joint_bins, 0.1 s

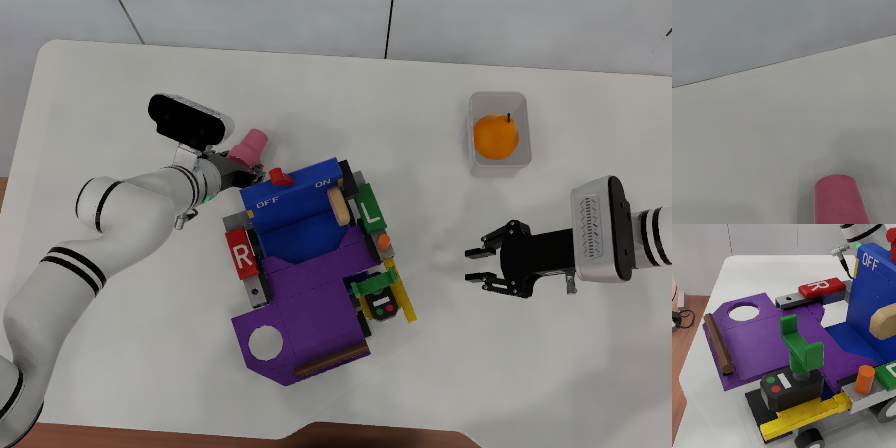R joints 32 84 -102 -62 -79 -81 92, 347 -151 163, 2 71 -71, 100 -3 0, 25. L joints -45 -104 117 44 126 37 -177, 524 167 38, 51 -23 -83, -40 -92 1, 48. Camera 160 18 920, 30 1 -95, 2 -100 0

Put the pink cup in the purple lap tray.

128 128 128 128 128 128 128 107 133 138 126 151 128 143 117 21
